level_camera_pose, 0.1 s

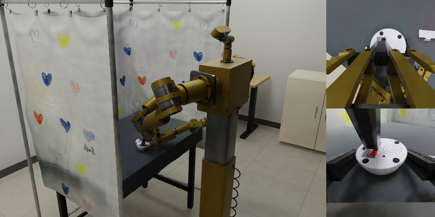R -137 856 1633, -91 32 -27, -29 1 96, 85. L -124 821 1622, -32 95 -4, -7 2 100, 0. Camera 875, 0 34 94, 100 0 0
R466714658409532473471501596085 L469705655468595496493502600000

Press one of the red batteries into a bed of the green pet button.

R466714659409532474472500596044 L470704656469594485492513599000
